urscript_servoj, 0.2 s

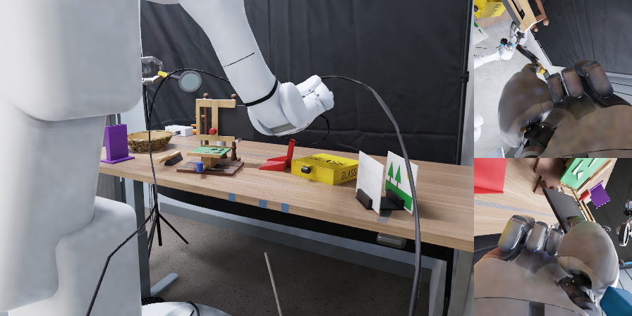R joints -38 -19 -6 -80 -14 24 53, 554 -28 195, -26 76 -59, -96 -28 6, 0, tips -39 -163 226, -40 -174 232, -20 -146 137, 1 -147 132, 19 -153 122. L joints 77 37 -22 -97 58 -60 44, 409 234 329, 55 -78 -30, 46 -2 89, 12, tips -30 159 229, -30 179 230, -8 146 136, 12 148 131, 31 154 121. Camera -554 -615 336, 85 48 -23, 50 -87 1
servoj([-0.6621, -0.3282, -0.1040, -1.3959, -0.2497, 0.4262, 0.9282]) # right
rq_move(254) # right
set_thumb([-0.039, -0.163, 0.226]) # right
set_index([-0.040, -0.174, 0.232]) # right
set_middle([-0.020, -0.146, 0.137]) # right
set_ring([0.001, -0.147, 0.132]) # right
set_little([0.019, -0.153, 0.122]) # right
servoj([1.3503, 0.6437, -0.3781, -1.6996, 1.0092, -1.0408, 0.7626]) # left
rq_move(224) # left
set_thumb([-0.030, 0.159, 0.229]) # left
set_index([-0.030, 0.179, 0.230]) # left
set_middle([-0.008, 0.146, 0.136]) # left
set_ring([0.012, 0.148, 0.131]) # left
set_little([0.031, 0.154, 0.121]) # left

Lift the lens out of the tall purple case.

servoj([-0.6710, -0.3252, -0.1221, -1.4177, -0.2524, 0.4074, 0.9107]) # right
rq_move(255) # right
set_thumb([-0.040, -0.162, 0.227]) # right
rq_move(255) # left
